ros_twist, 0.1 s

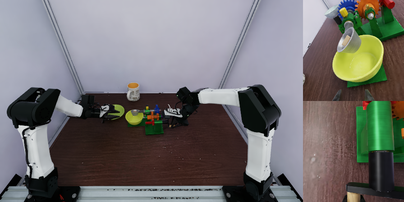R 321 -119 79, -6 50 -86, 100 8 -3, 13. L 405 205 87, 25 -91 -33, -89 -9 -44, 26. Camera -171 6 665, 77 -1 -63, 0 -100 1

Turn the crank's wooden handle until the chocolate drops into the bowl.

right_twist: {linear: {x: 0.028, y: 0.002, z: 0.039}, angular: {x: 0.00, y: 0.03, z: 0.01}}
right_gripper: {position: 0.010}
left_twist: {linear: {x: 0.000, y: 0.000, z: 0.000}, angular: {x: 0.00, y: 0.00, z: 0.00}}
left_gripper: {position: 0.025}
